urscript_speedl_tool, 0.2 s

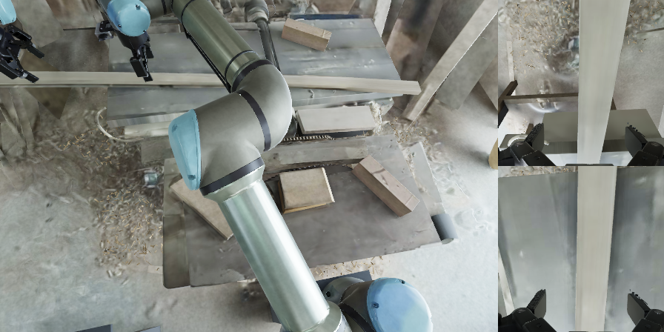R -233 727 670, 16 99 2, -8 0 100, 88. L -546 725 639, 50 87 4, -9 1 100, 88. Camera 799, 9 90 43, 99 -10 0

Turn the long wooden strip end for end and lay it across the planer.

speedl(in_tool([0.009, 0.001, 0.015, 0.00, 0.00, 0.00]), a=5) # right
rq_move(0) # right
speedl(in_tool([0.010, 0.004, 0.012, 0.00, 0.00, 0.00]), a=5) # left
rq_move(0) # left
